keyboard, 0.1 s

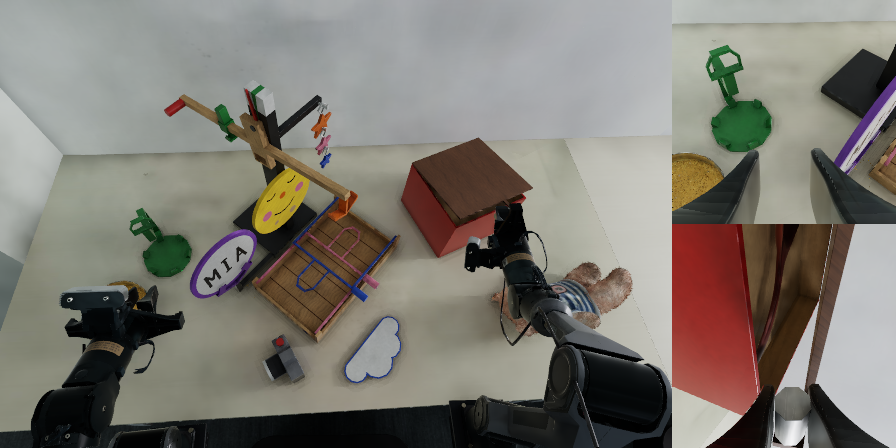R 361 704 412, 10 31 94, -15 -93 32, 16. L -308 625 208, -7 56 82, 100 1 7, 24. Camera 895, 2 88 48, 100 -2 0

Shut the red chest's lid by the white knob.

R> f6 s1 x16 L> x1
